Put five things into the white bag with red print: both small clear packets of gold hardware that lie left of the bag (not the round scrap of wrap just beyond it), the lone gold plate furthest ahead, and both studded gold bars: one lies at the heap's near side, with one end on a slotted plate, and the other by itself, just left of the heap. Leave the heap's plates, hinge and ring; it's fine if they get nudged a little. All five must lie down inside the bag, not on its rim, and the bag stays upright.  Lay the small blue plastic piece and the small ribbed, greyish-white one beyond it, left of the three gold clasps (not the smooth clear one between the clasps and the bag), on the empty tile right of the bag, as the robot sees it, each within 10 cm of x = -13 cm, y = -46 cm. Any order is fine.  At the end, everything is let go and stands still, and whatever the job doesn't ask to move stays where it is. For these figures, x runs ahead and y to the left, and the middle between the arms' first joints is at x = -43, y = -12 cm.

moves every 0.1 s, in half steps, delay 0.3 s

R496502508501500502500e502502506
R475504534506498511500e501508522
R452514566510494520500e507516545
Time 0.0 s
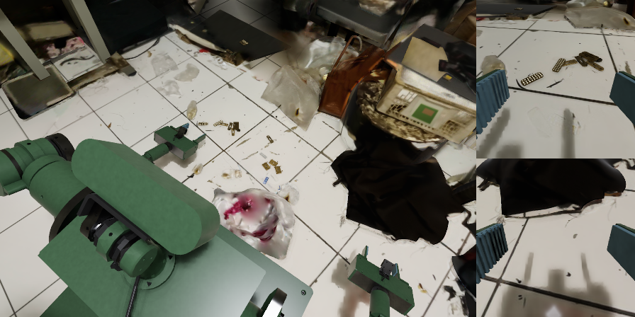C558 R610718294546560566583499444086e544710179 L456722422553539576581502442086e369712301

R429518599512490529500e512522566
R404516625513488538500e521526590
R380508646513484540500e524526607
R355500660510478543500e529520624
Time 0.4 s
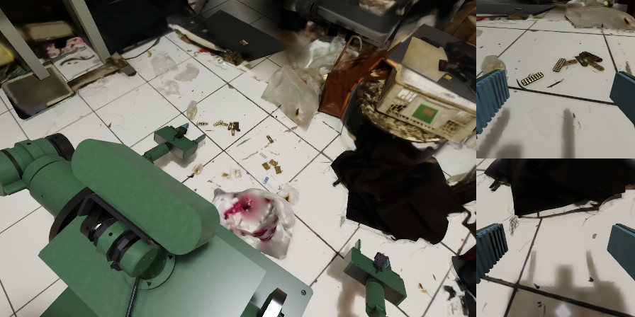C558 R604722303538562569584509446086e546712185 L456722422553539576581502442086e369712301

R335490666505474544500e535512642
R317478659499470541500e538502652
R306470645492468536500e541486660
R306466625486466528500e543472663
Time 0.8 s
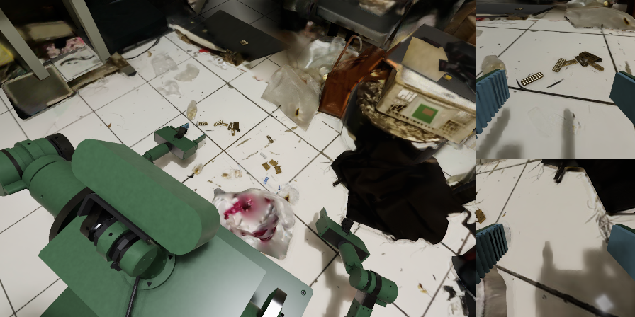C558 R578725333508565575582539458086e552716208 L456722422553539576581502442086e369712301

R317470599481468517500e542454664
R336478575475472507500e541438660
R366488554470476497500e537424655
R402496539468482487500e533410646
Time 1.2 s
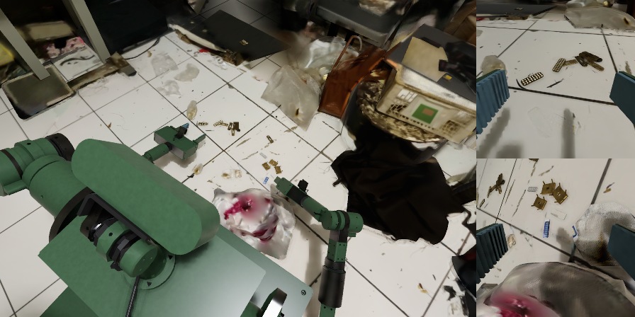C558 R539723361475571566578556470086e561713241 L456722422553539576581502442086e369712301

R439502529469490479500e529402634
R475502524473496471500e522396619
R506502521476504465500e516394603
R529496521481510465500e509398588
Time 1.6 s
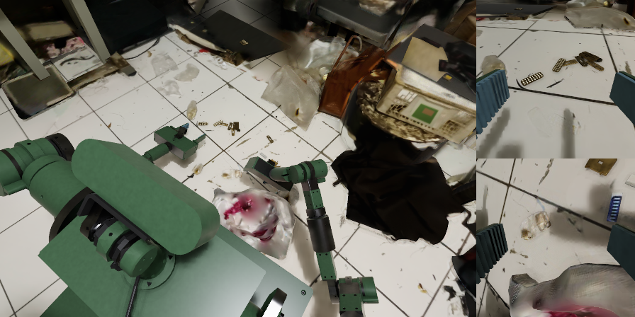C558 R515723371470585543583546468086e569697272 L456722422553539576581502442086e369712301

R544488522486512468500e505408569
R550482522490514470500e501416557
R546480520493514475500e498430544
R535482516495510481500e496448531
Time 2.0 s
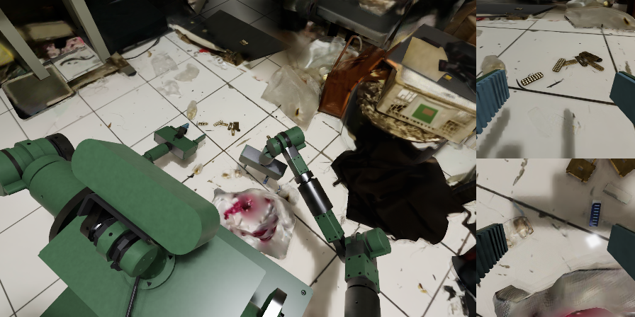C558 R517724374490596527589521459086e573678291 L456722422553539576581502442086e369712301

R517488509499506488500e496470518
R501494504e498488507
R493498500
R493500500
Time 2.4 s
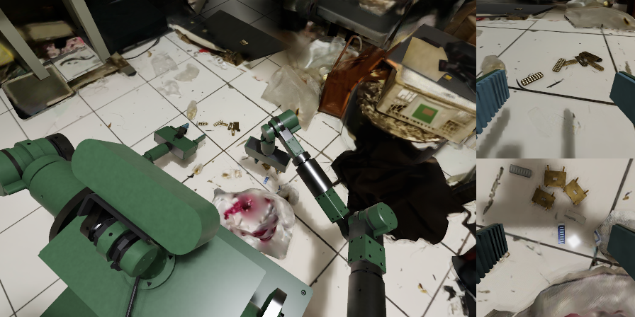C558 R529720378511597520586501449086e573663300 L456722422553539576581502442086e369712301

R491500502
R491500502
R493500500
R491500502
R490500500
R493500500
R493500500
R491498502
R491498502
R491500502
R490500500
R493536498501494502500e497524490
R497606492501488502500e493564465
R495622484500486500500e490572460
R493564488500492500500e493540478
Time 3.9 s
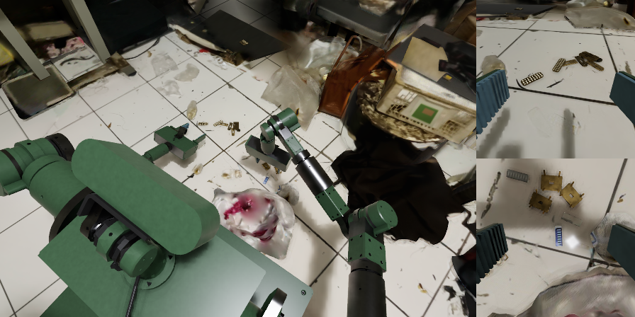C558 R529721378512597520586500448086e573663300 L456722422553539576581502442086e369712301

R489514496
R491498502
R491500502
R491500502
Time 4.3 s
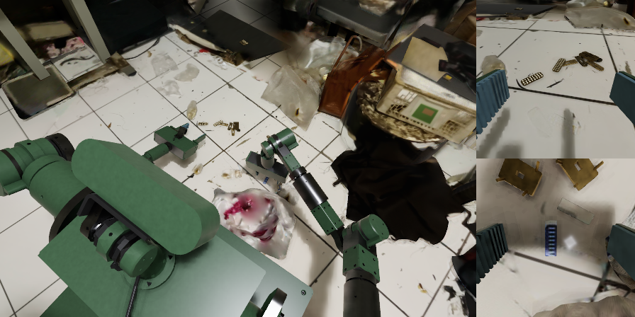C558 R530739376512597519588499453086e571673295 L456722422553539576581502442086e369712301

R491498502
R491498502
R490500500
R493500500
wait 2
R497504502502502499460
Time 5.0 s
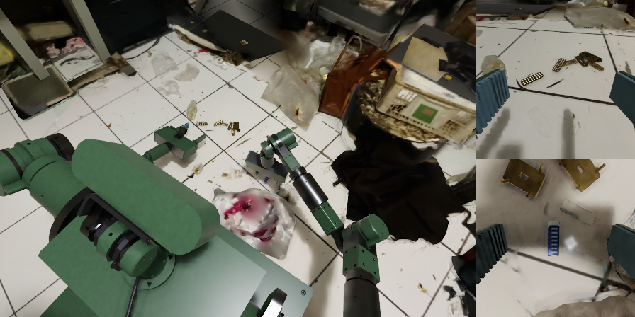C558 R530738376511597520589499454086e571673295 L456722422553539576581502442086e369712301

R495508504502504499460
R494512502500502500460e476526488
R496514501500500500479e472534483
R495518496500500503495
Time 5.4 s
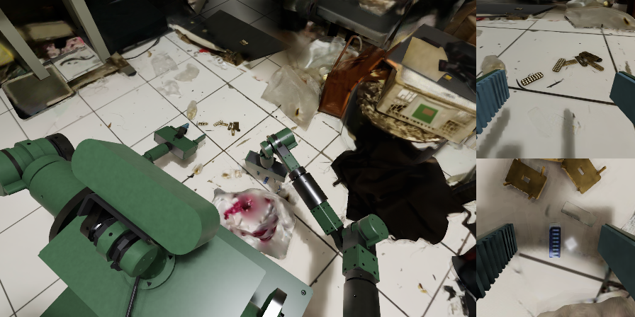C558 R529738377512597521588499453060e571673295 L456722422553539576581502442086e369712301

R496516498
R499514498e476526485
R498514501e469530483
R496514498
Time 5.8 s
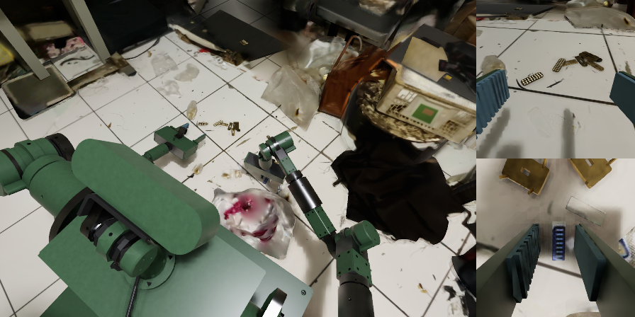C558 R529741376512597521588499453029e567677293 L456722422553539576581502442086e369712301

R497510500
R497506500500500500471e482514493
R497500500500500500471e482512493
R497500500500500500487
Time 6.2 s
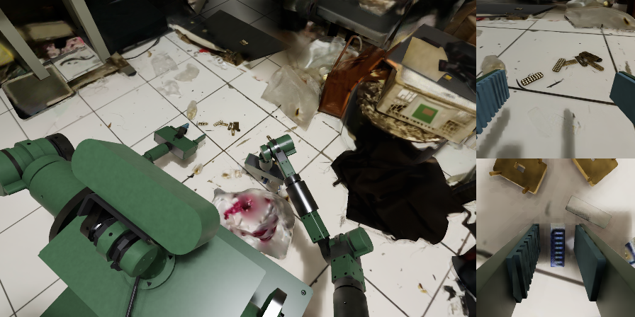C558 R529744377511597521588500453029e563682291 L456722422553539576581502442086e369712301

R500502500500500500491
R499500498500500500491
R497500500500500500491
R497490500
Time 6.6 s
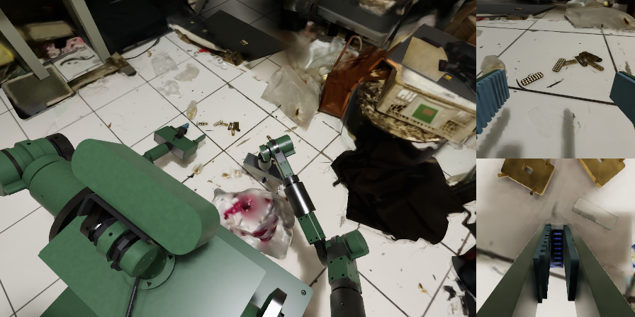C558 R528744378511597522588501453010e561683290 L456722422553539576581502442086e369712301

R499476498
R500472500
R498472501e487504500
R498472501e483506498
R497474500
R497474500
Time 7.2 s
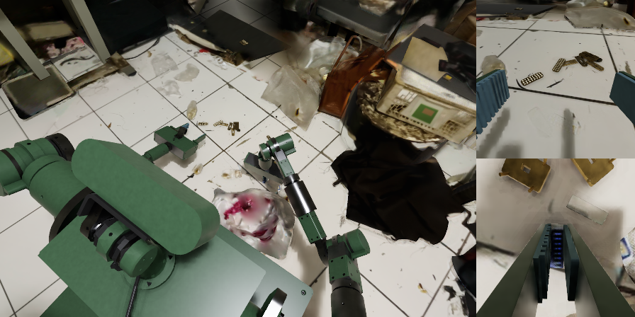C558 R529740377512597521588499453010e561682290 L456722422553539576581502442086e369712301

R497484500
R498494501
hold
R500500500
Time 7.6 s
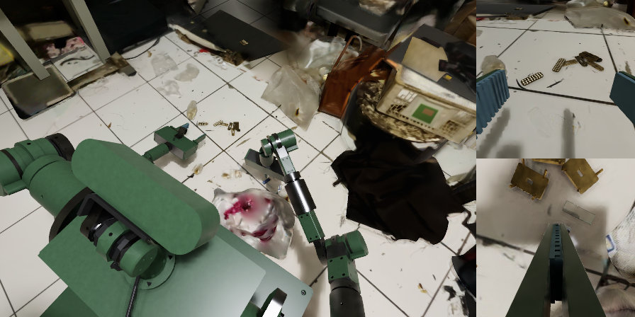C558 R529736376512597520588499453000e560682291 L456722422553539576581502442086e369712301

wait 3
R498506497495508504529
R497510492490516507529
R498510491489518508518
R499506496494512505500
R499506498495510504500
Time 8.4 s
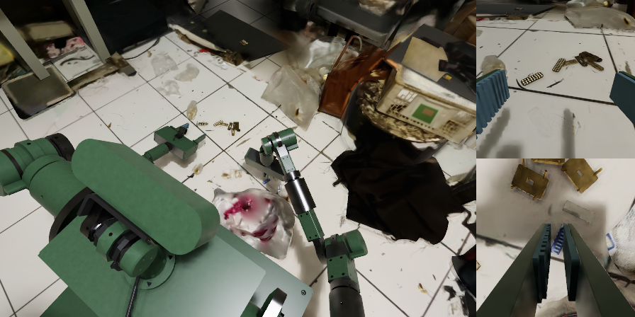C558 R529736376511598518586500449020e559682291 L456722422553539576581502442086e369712301

R498508497494512505500
R498508497494512505500
R500508497494510505500
R500506497494510505500
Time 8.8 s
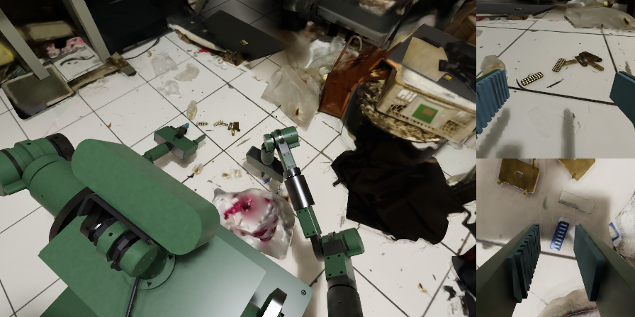C558 R529737375508599512581500441029e557681292 L456722422553539576581502442086e369712301

R499504498495508504500
R499506498495508504500
R499508498495508504500
R499508498495508504500
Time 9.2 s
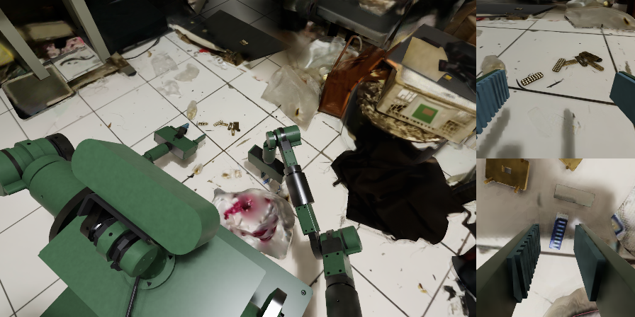C558 R529739374505600507576500435029e556679294 L456722422553539576581502442086e369712301

R499508498495510504500
R499508498495510504500
R500506500495510504500
R500506500495508504500
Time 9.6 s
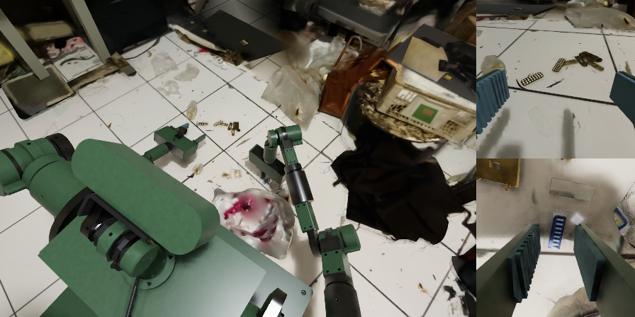C558 R529740374503600502572499430029e555678295 L456722422553539576581502442086e369712301

hold
Re490504497
Re492504496
hold
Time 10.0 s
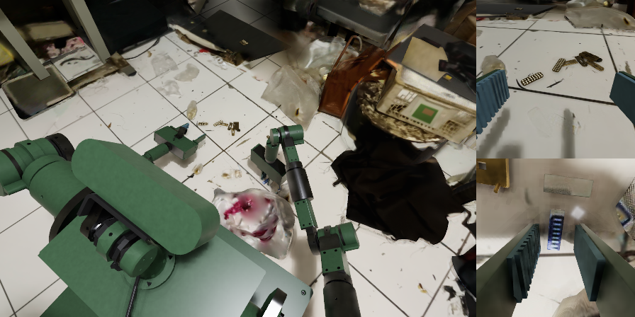C558 R529742373501600499567499426029e554677296 L456722422553539576581502442086e369712301

hold
hold
R499502498500510500500
R498506497500520500500
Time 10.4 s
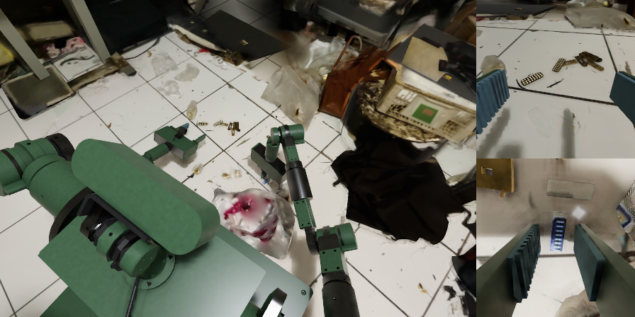C558 R529741374501600500567499426029e553677296 L456722422553539576581502442086e369712301

R498506497500518500500
R499506498500508500500
R500506500
R500506500
R500506500
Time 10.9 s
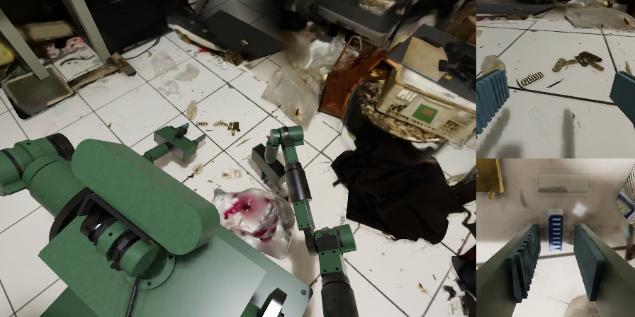C558 R528742373500600499559499419029e552678295 L456722422553539576581502442086e369712301

R500506500
R500508500
R500508500
R500504500
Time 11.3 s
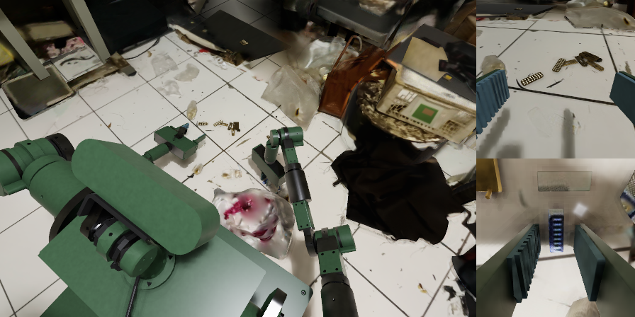C558 R528743373500600499558499419029e552678295 L456722422553539576581502442086e369712301

R500502500500500500471
R500502500500500500471
R500500500500500500487
R500500500500500500490
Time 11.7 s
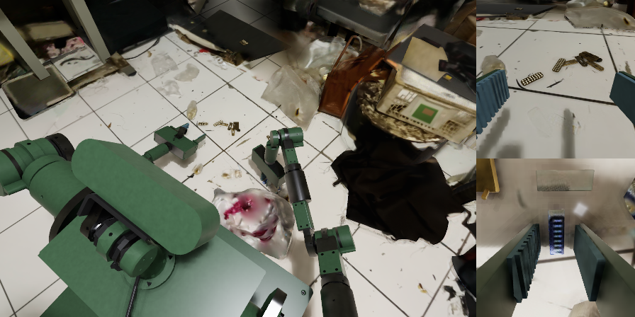C558 R528744374500600500558500419021e552678295 L456722422553539576581502442086e369712301

R500500500500500500490
R500500500500500500490
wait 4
R500488500
R500476500
R500472500
R501472502
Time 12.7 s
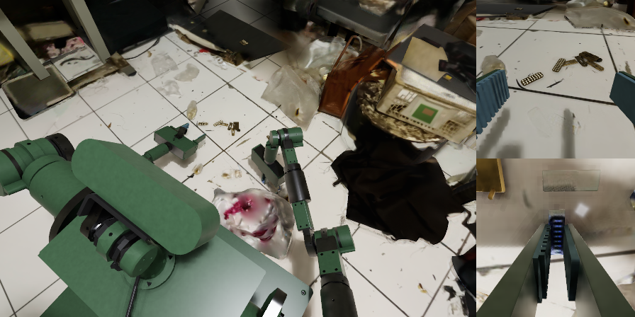C558 R528744374500600500558500419011e551678295 L456722422553539576581502442086e369712301

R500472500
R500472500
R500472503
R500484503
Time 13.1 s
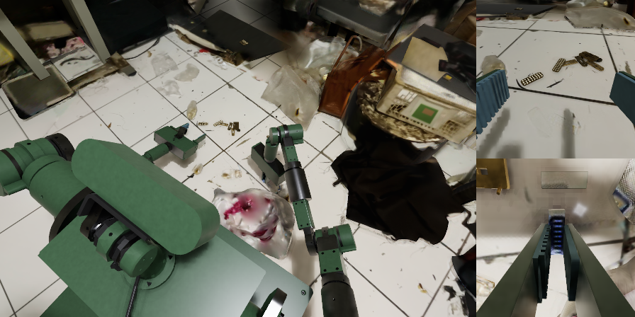C558 R528739373500600499559499419011e552677295 L456722422553539576581502442086e369712301

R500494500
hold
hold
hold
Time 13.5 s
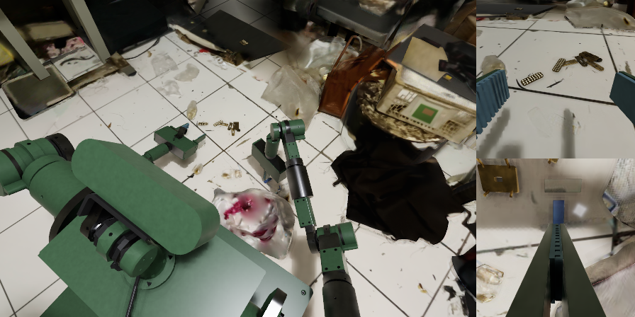C558 R528735374501600499559499419000e553676296 L456722422553539576581502442086e369712301

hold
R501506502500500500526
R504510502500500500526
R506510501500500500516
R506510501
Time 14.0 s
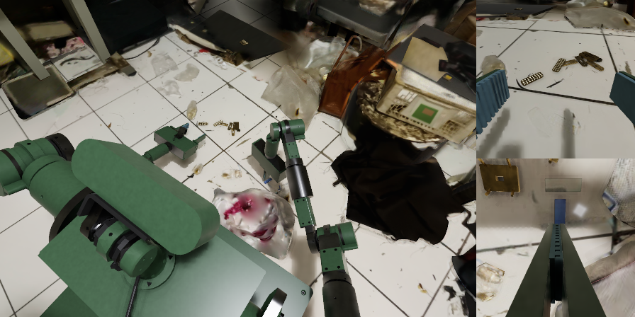C558 R528735374501600499559499419005e553676296 L456722422553539576581502442086e369712301

R504508502
R504508502
R503508500
R500508500
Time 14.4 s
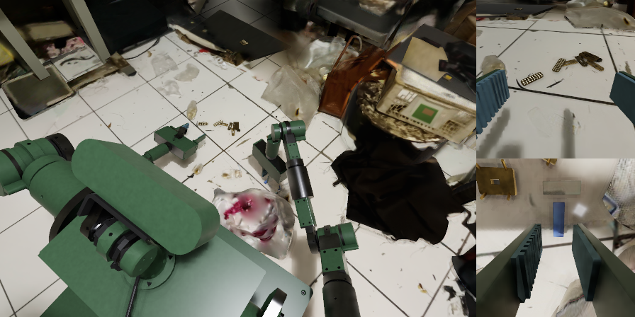C558 R529736374500600499558499419026e553676296 L456722422553539576581502442086e369712301

R500508500
R501508502
R501508502
R500506500
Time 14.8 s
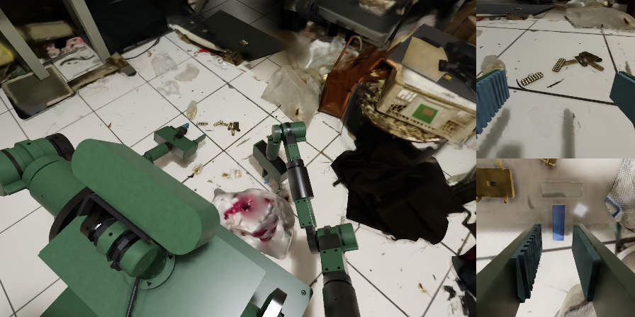C558 R529738374500600499558499419026e553677296 L456722422553539576581502442086e369712301

R500506500
R502508499
R502508499
R501506502
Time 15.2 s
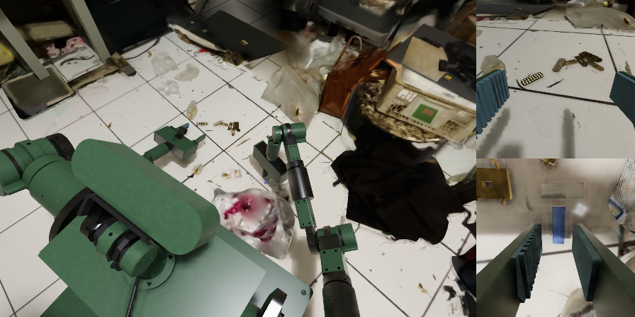C558 R529739374500600499558499418026e553677296 L456722422553539576581502442086e369712301

hold
hold
hold
hold
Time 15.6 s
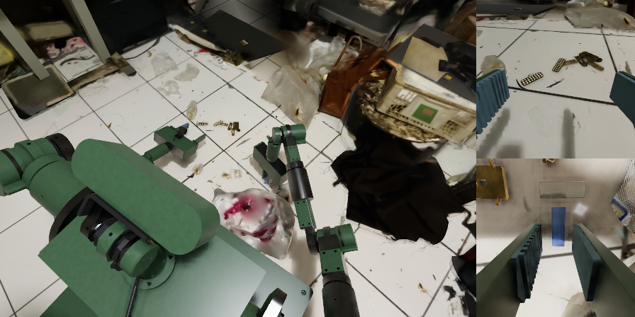C558 R529741374500600499558499418026e553677295 L456722422553539576581502442086e369712301

R500504500
R503506500
R504506502
R504504502
R502506499
R500508500
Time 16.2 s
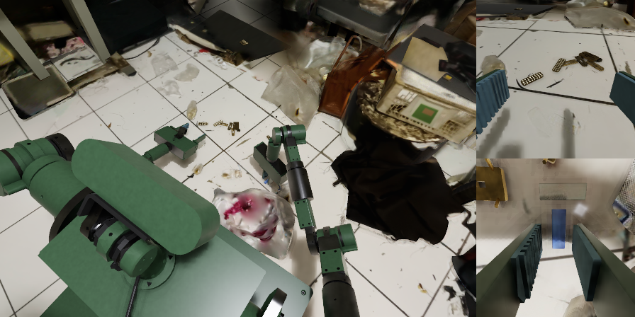C558 R530742374500600499558500419026e553677295 L456722422553539576581502442086e369712301

R500508500
R500506500
R500506500
R500506500
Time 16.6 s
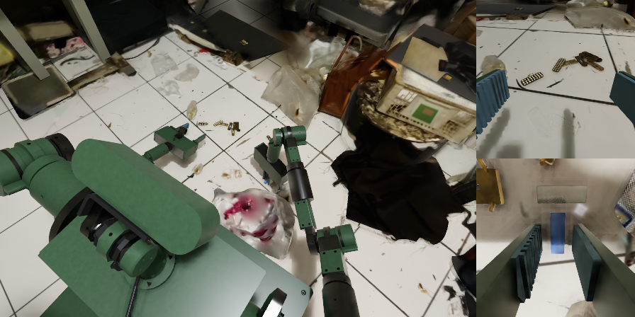C558 R530743374500600499558500419026e553677295 L456722422553539576581502442086e369712301

R500508500
R500506500
R500502500500502500483
R500500500500502500483
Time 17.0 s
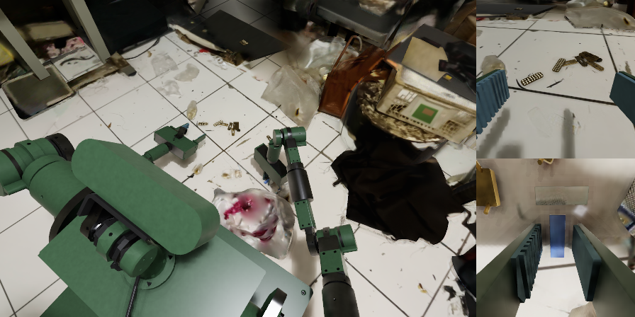C558 R530744374500600499558500419026e553678295 L456722422553539576581502442086e369712301

hold
hold
hold
hold
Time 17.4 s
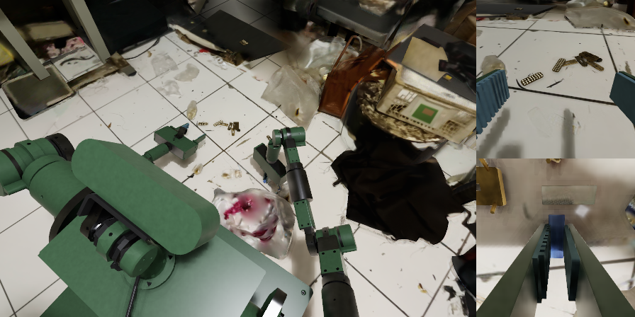C558 R529744375499600500558501419011e552678295 L456722422553539576581502442086e369712301

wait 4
R500498500
R500496500
R500490500
R501484502
R501490502
hold
hold
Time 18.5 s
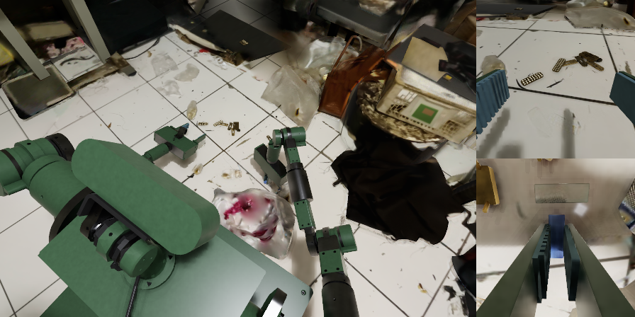C558 R530744374500600499558499418011e552678295 L456722422553539576581502442086e369712301

hold
R498486501
R498476501
R500472500
R500472500
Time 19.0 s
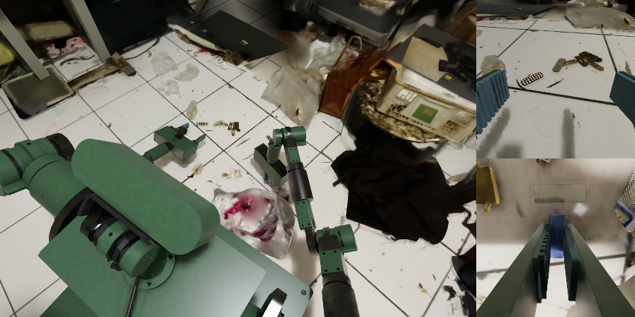C558 R530743374500600499558499418011e553677295 L456722422553539576581502442086e369712301

R500472500
R501472502
R500472503
R500484500
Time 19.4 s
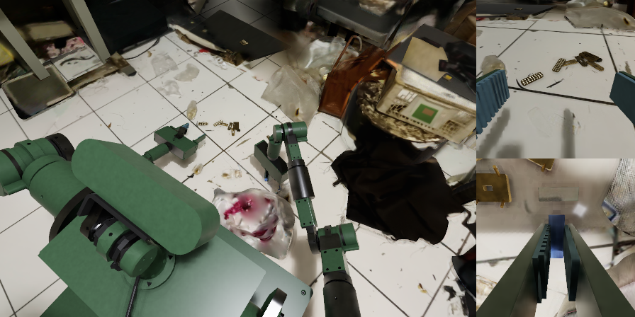C558 R530737374500600499558499418011e553676296 L456722422553539576581502442086e369712301

R500494500
hold
hold
hold
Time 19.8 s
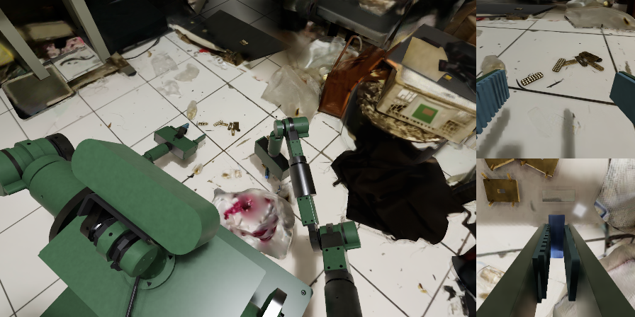C558 R530733374500600499558499418011e554675297 L456722422553539576581502442086e369712301

R508500501503498500500e508504497
R533500500506494501500e530510490
R566498498507490500500e560516480
R597498489510484500500e586520467
R620496476512478499500e610526449
R635498456512474496500e626526432
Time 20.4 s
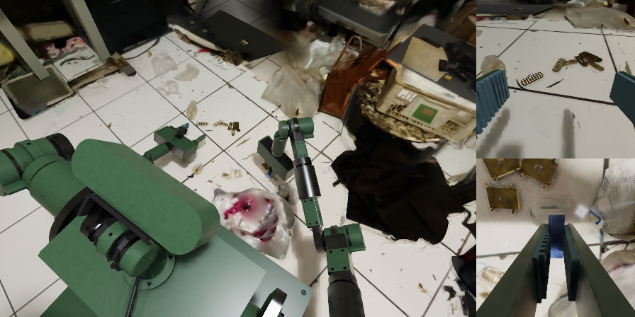C558 R535732374499600502560502420011e560676295 L456722422553539576581502442086e369712301

R639500432511468494500e636524411
R635504407507462492500e636518394
R628506380506458491500e637510376
R612510357500454490500e630502361
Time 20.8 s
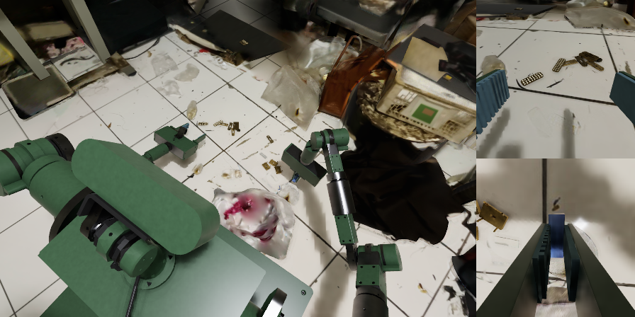C558 R556731370500600510572507431011e579681286 L456722422553539576581502442086e369712301

R593512339496452491500e615490354
R571512326492454493500e601482348
R553512319488456494500e582474350
R534512323486458495500e565468360
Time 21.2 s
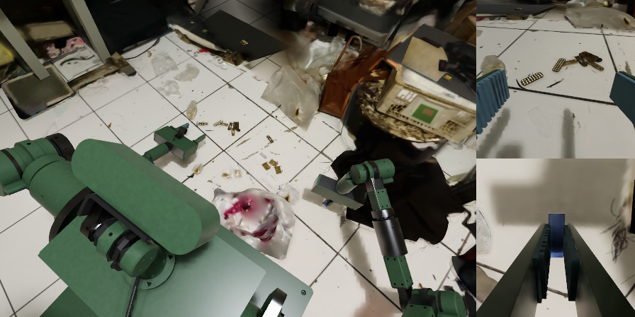C558 R584731341502599514592504462011e609682257 L456722422553539576581502442086e369712301

R519510337486462498500e548468375
R510506362486470501500e533470397
R504502396488480501500e520476424
R501500439494488502500e510484454
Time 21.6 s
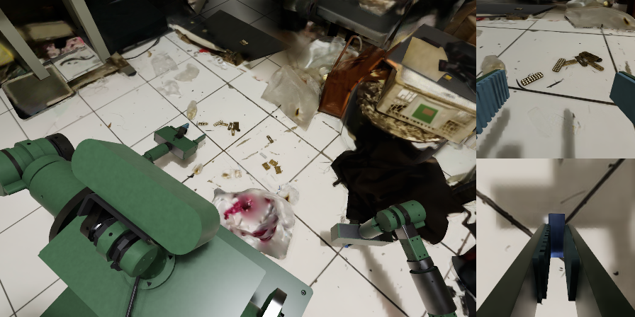C558 R593733305502600506600499495011e625678228 L456722422553539576581502442086e369712301

R500500477e505494481
R499500496
hold
hold
